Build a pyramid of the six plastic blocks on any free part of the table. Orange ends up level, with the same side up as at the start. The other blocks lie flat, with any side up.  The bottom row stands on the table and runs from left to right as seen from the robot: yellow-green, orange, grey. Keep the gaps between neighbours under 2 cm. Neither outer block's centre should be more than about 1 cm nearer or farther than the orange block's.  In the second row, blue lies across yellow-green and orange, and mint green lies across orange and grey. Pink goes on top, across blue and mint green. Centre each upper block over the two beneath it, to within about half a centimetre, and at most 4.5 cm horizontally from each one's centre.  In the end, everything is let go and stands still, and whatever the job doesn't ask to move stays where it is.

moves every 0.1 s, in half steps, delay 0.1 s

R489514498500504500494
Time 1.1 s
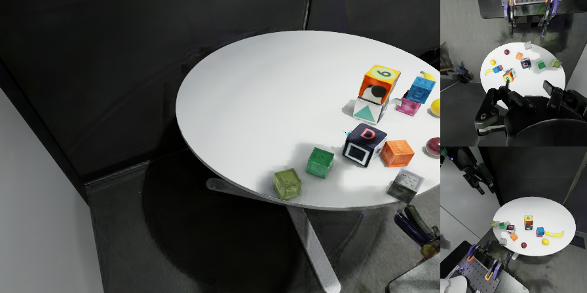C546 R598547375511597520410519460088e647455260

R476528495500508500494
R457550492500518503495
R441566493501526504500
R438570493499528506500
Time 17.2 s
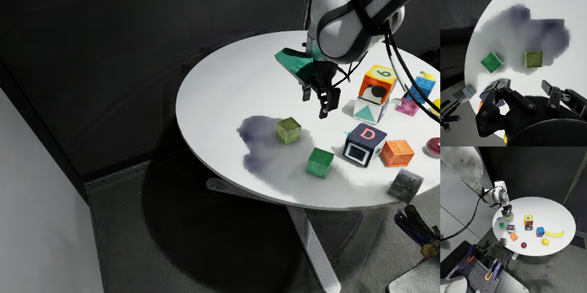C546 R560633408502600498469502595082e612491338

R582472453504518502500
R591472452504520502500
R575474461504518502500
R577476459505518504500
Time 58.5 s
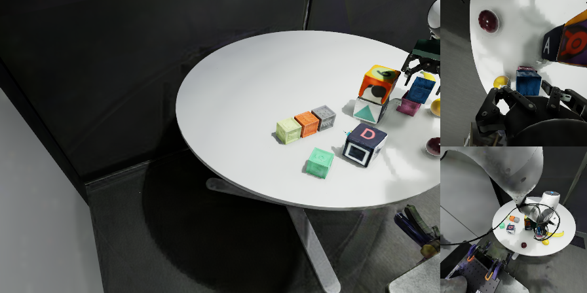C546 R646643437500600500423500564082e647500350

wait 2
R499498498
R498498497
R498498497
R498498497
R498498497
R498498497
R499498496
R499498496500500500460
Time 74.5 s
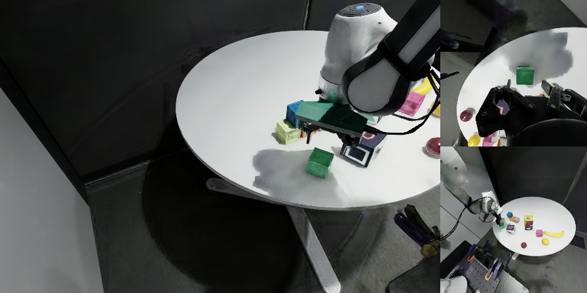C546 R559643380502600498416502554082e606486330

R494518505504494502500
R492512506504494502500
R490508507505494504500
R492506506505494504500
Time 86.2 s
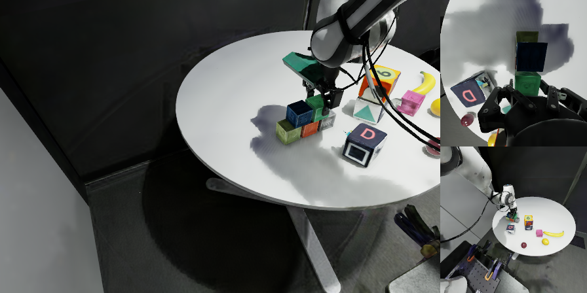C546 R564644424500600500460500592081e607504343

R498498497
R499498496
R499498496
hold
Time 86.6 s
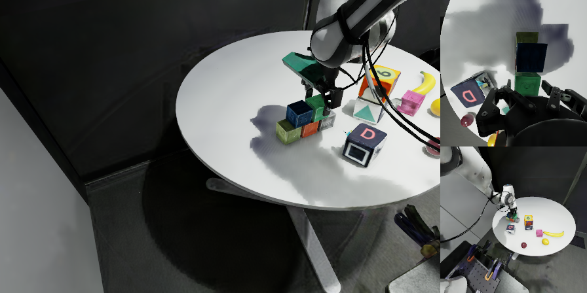C546 R563644424500600500460500592082e607504342

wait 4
R503478498
R503458498
R514418499499498498500
R529384499499494498500
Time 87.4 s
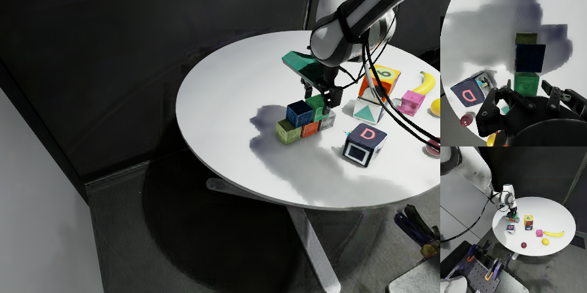C546 R563641425499600501459499591082e608501342

R566368499496490498500
R600366499495488496500
R618392496495488496500
R619420493495488496500
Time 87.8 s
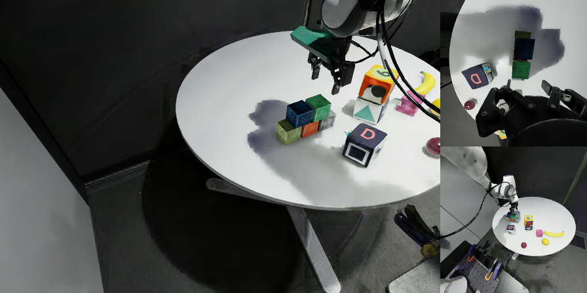C546 R572623429499600502454498589082e613492339

R611442489495488496500
R577464484495490496500
R573470484495490496500
R576470489495488496500
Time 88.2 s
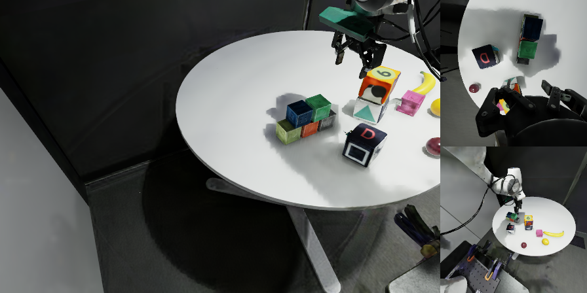C546 R586617430499600502449498586082e620485337

R587466494496486498500
R575470495496490498500
R581472496496490498500
R583474495496488498500
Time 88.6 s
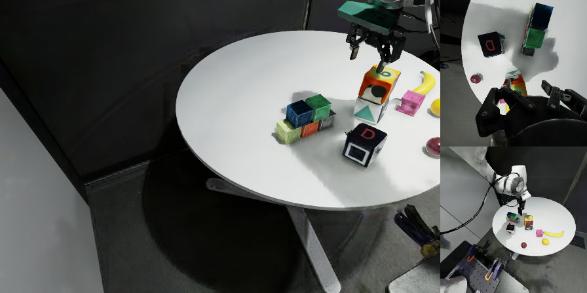C546 R597614432499600502444498583082e625483336

R589474497496486498500
R573478494496490498500
R575480495496490498500
R579482497496490498500
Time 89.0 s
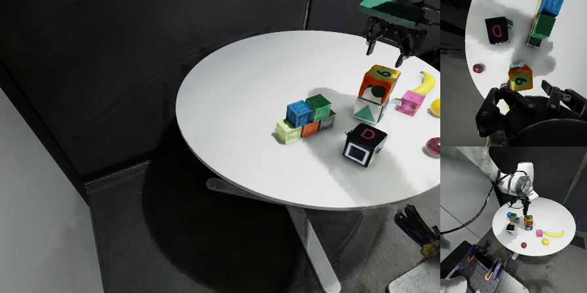C546 R608613433499600502439498580082e630481336

R588484498494488499500
R572486497494490499500
R576490497494492499500
R578494498496490498500
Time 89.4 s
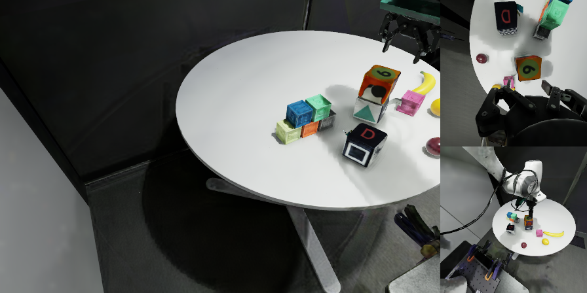C546 R620612435500600502435499576082e634481336

R586496502496490498500
R569496500496492498500
R571508503496492498500
R572520504494492499500
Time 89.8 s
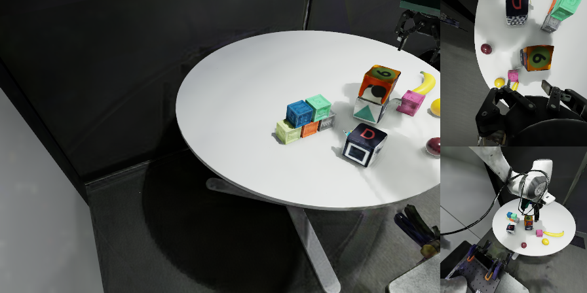C546 R631612436500600502432499573082e639481337

R582534507494492499500
R565532508497494500500
R543552511
R521572515
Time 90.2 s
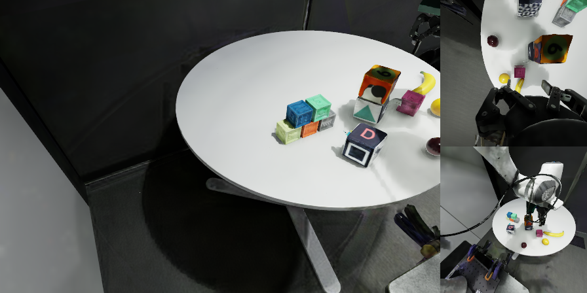C546 R642616435500600500429500570082e642483339

R509592516
R505576516
R504578519
R504572519
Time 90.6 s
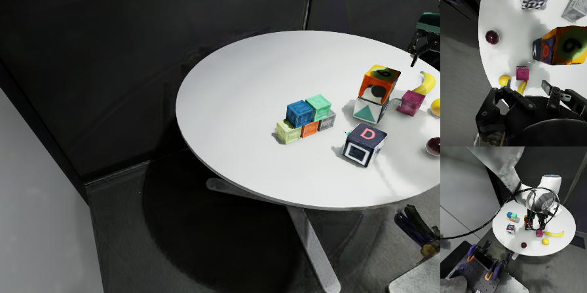C546 R643628435500600500429500570082e643488343

R504568519
R504562519
R504554519
R504544519
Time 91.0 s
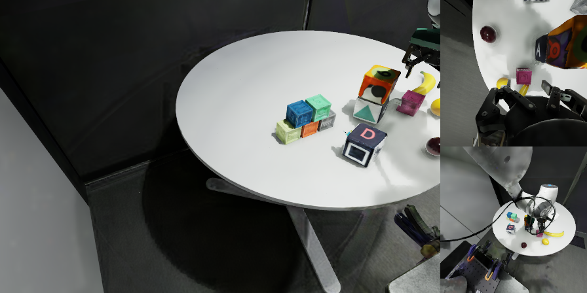C546 R643637435500600500429500570082e642494347

R503536518
R505530516
R505526516
R503526515
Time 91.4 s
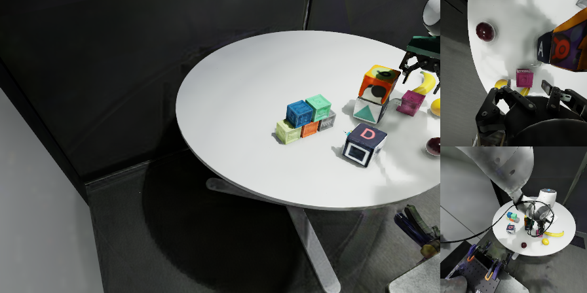C546 R643641435500600500428500570082e642497348

R503526515
R503526515
R503520515
R503514515
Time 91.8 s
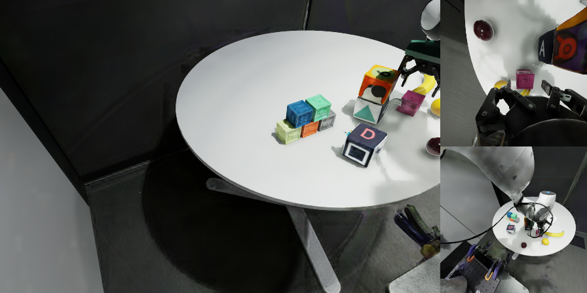C546 R643644436500600500428500570082e642499349

R503510515
R505506514
R503506510
R502506506
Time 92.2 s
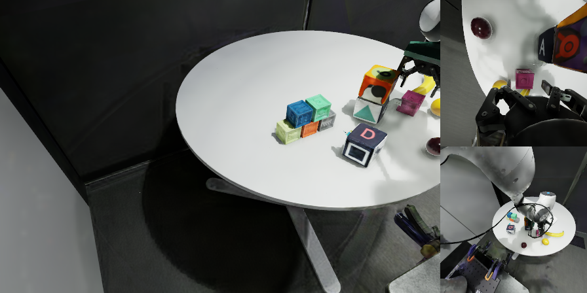C546 R643644437500600501429500570082e643500350

R501504502
hold
hold
hold
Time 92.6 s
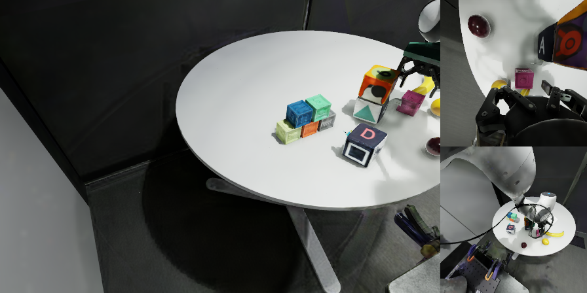C546 R643645438500600501429499570082e643501351

R500498497
R500498497
R500498497
R500498497
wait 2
R500512497497498500500
R500526497
R500532500
R501536502500498500500
R501536504
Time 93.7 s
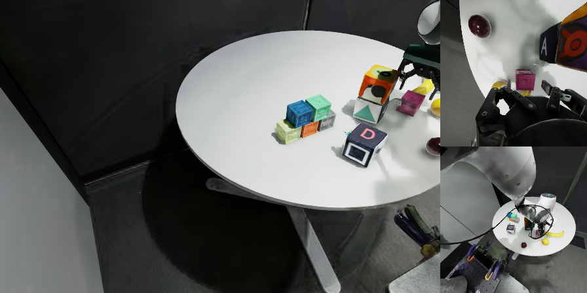C546 R643648436500600499428501570082e643503351

R500532507
R500528510
R501524512
R499524513
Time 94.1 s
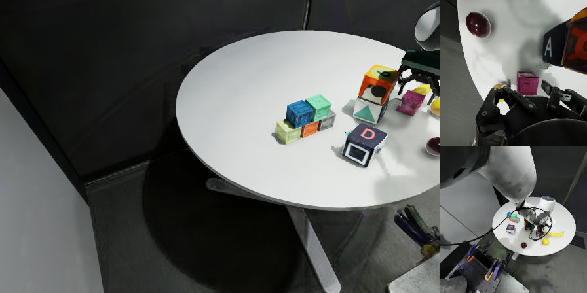C546 R643652436500600498428501569082e643505352

R499524513
R499520513
R501514512
R501510512
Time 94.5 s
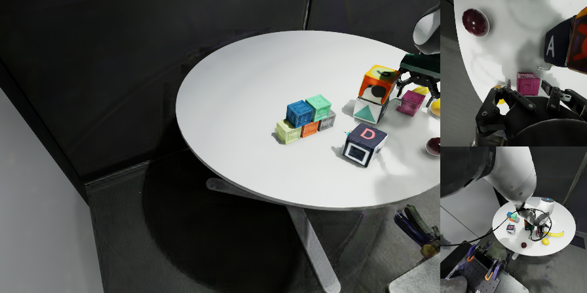C546 R643654436500600498428501569082e643507353

R501506512
R500506510
R500506510
R500506507
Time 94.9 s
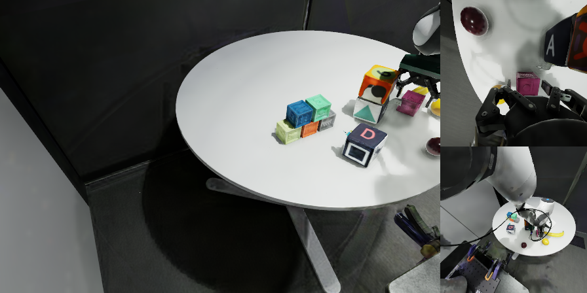C546 R643654437500600499428501569082e643508353

R499506506
R500504503
hold
hold
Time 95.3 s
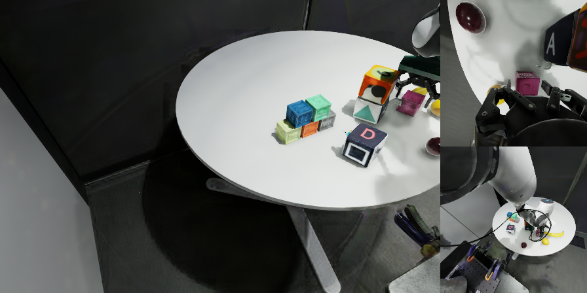C546 R643655437500600500428500569082e643508353

hold
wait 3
R499498498500500500460
R499498498500500500460
R499498498500500500460
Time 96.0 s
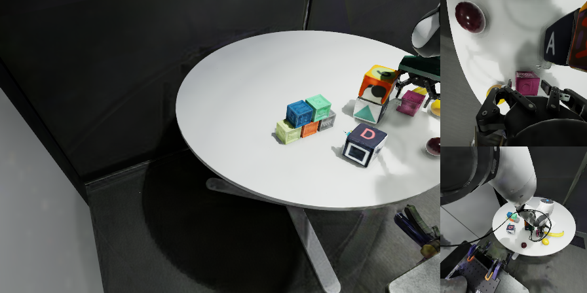C546 R643655438500600500428500569071e643508353

R499498498500500500460
R499498498500500500460
R499498498500500500460
R500500497499500498460
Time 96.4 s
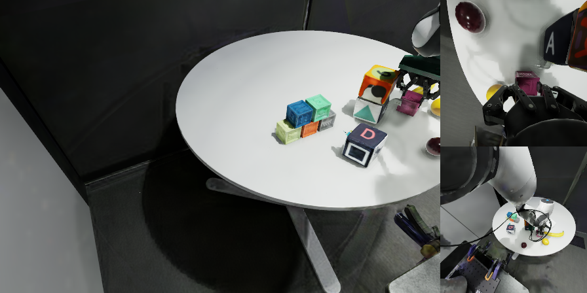C546 R643655438500600500428500569049e643508353

R500500497499500498460
R500500497499500498460
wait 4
R500476497
R500450497
R500406497
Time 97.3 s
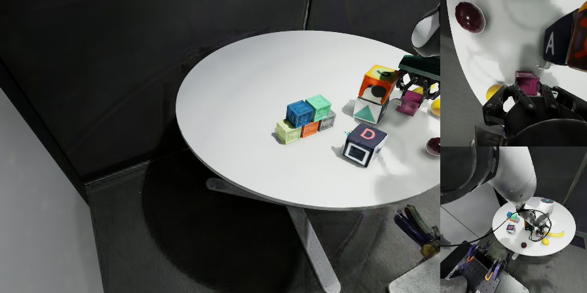C546 R643654438500600501428500569048e642506353

R501366494
R501334487
R500318480
R500316473
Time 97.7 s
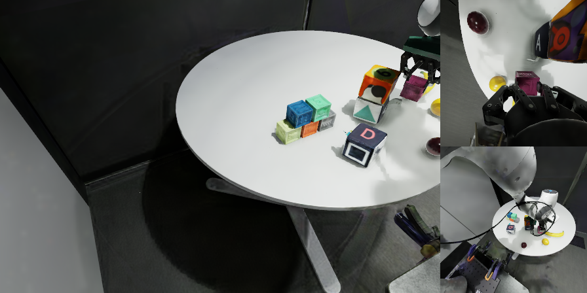C546 R643636441500600501428499569048e642497348

R498320470496502501490
R479330464497506500490
R462338461497510500490
R431356456497514500490
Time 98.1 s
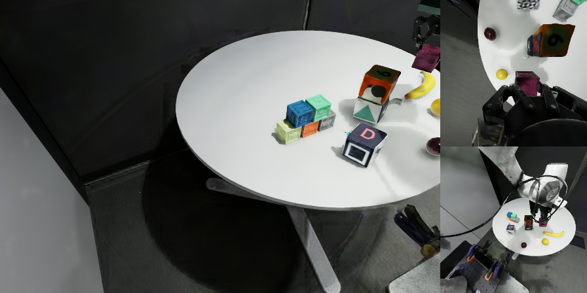C546 R641611441500600501428499570049e641483339

R407370454497516500490
R403398454497516500490
R408424455497514500490
R418442458497514500490
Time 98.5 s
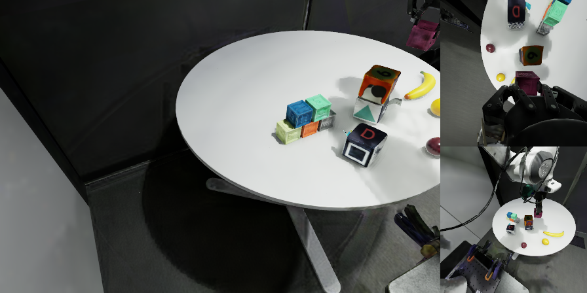C546 R625594437500600501432499573049e637475331

R447462467499512498490
R446468470499514498490
R439472470499514498490
R427470467499514498490
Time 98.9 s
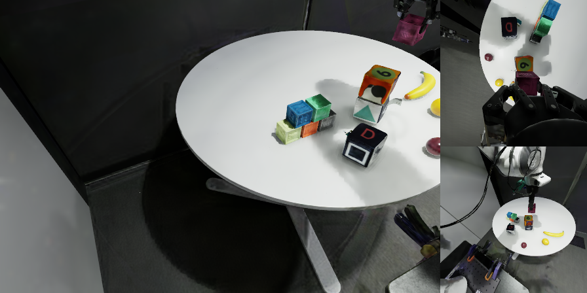C546 R615590434499600501435499576049e633472327

R439472470499512498490
R435476471499512498490
R432480470498514497490
R423484469498514497490
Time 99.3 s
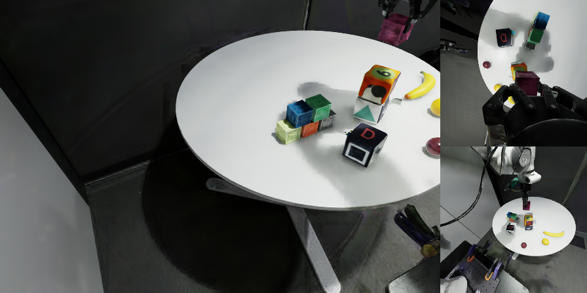C546 R603588431499600500439499579049e630471325

R440484475498512497490
R436490477499512498490
R434494481500512497490
R424498481500514497490
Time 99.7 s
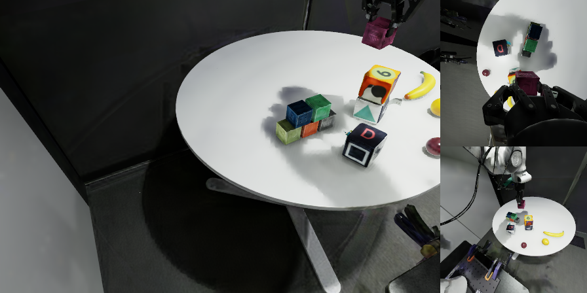C546 R592588427499600500443500582049e627471324

R438498486499512496490
R435508488499512496490
R433520492499512496490
R426528494499512496490
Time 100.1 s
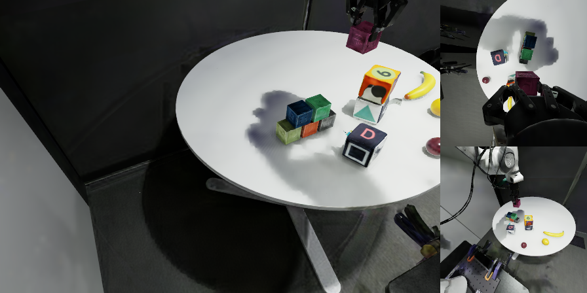C546 R581589423498600499447500585049e623472324

R440526499502510496490
R440534502502510496490
R437542506502512496490
R430550506505512496490
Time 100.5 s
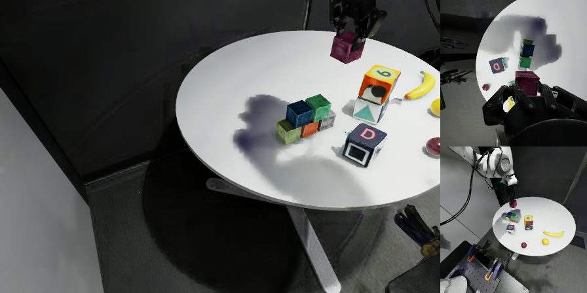C546 R571594420499600498450501587049e619475325

R443542509505510496490
R445552510505510496490
R451562511505510496490
R449572512505510496490
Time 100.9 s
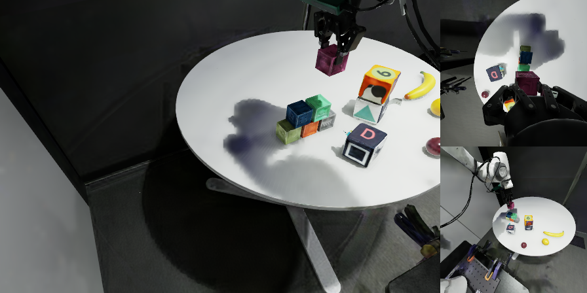C546 R562601418499600498454502589049e614479328

R461560514503508498490
R467564516504508499490
R477560519504508499490
R481558518504506499490
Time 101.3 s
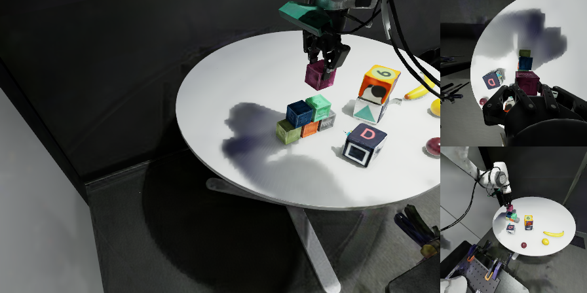C546 R557611417500600498456502590049e611484331

R483554517504506499490
R482546516504506499490
R485530516504506499490
R487524517504504499490
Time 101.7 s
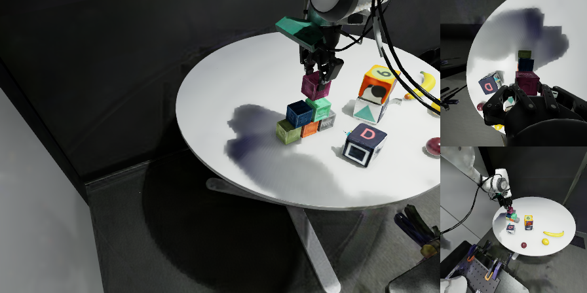C546 R556619417500600498458502591049e609488333

R490518517504504499490
R492518516
R493520515
R493520515
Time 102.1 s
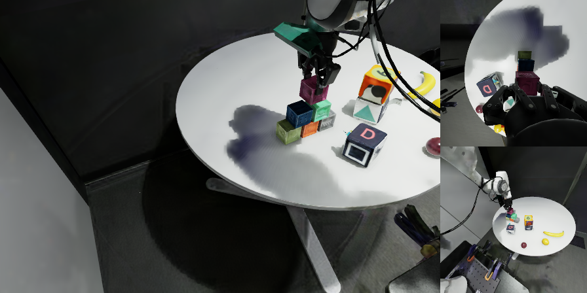C546 R556621418500600498458502591049e608490334

R493522515
R493518515
R493512515
R493506515
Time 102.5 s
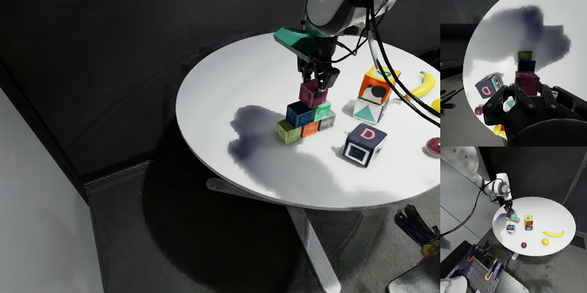C546 R556624418500600498458502591049e607491335

R493502515
R493500515
R497500512
R499502508
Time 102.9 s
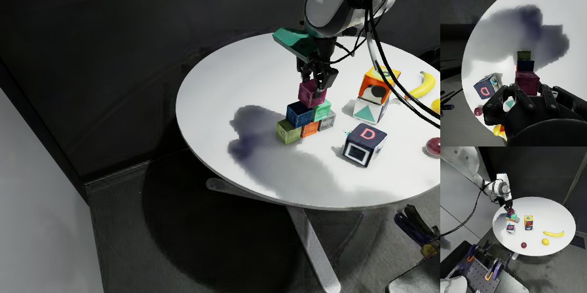C546 R555624419500600499459501591049e607492336

R500502503
hold
hold
hold
